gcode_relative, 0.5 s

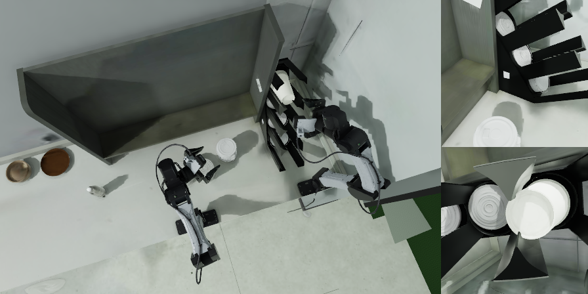R 248 -222 412, 77 22 -60, 63 -16 76, 98. L 204 178 330, 39 -89 -23, -91 -40 3, 98. Camera -95 214 1509, 27 -8 -96, -29 -96 -1

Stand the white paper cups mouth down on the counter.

T1 G91 G1 X4.7 Y6.3 Z5.3 A-9.1 B-3.2 C7.7 S98.2
T2 G91 G1 X0.5 Y-0.2 Z-0.2 A0.1 B-0.1 C0.2 S98.2
